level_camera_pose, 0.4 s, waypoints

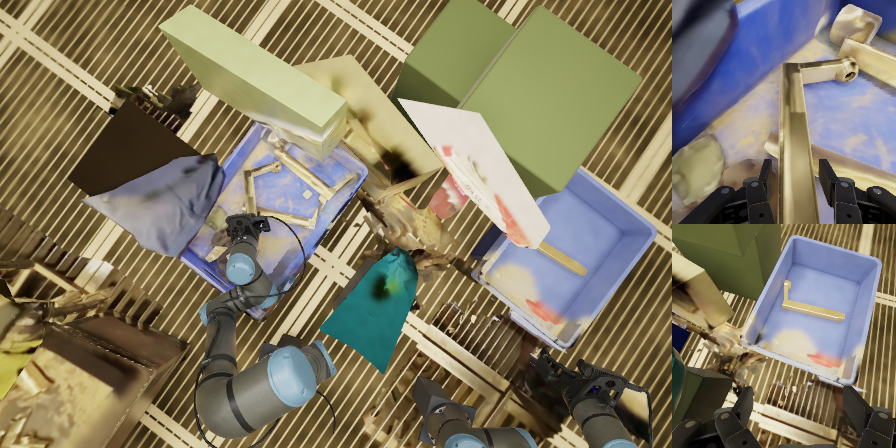R 562 1002 -268, 16 89 43, 95 -3 -30, 88. L -281 1337 105, -7 82 57, 99 0 12, 49. Camera 1404, 0 100 6, 100 0 0
R641750183516589543595497470088 L430834276493582557599500512049

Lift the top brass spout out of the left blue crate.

L430837278493582557599500512008
